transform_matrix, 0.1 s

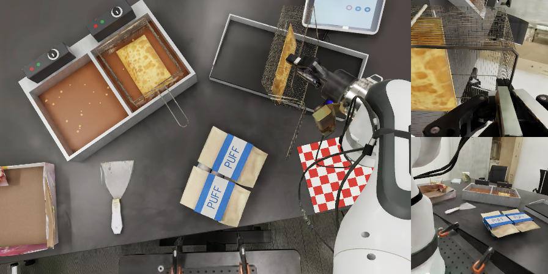R 746 -185 328, 64 67 -37, 12 39 91, 5. Camera 451 -1 1072, 13 5 -99, 1 -100 -5
matrix: -0.756 0.119 0.644 0.746 0.632 0.388 0.670 -0.185 -0.170 0.914 -0.369 0.328; gripper: 0.005

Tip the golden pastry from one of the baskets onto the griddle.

matrix: -0.756 0.119 0.643 0.746 0.632 0.385 0.672 -0.185 -0.168 0.915 -0.366 0.327; gripper: 0.000
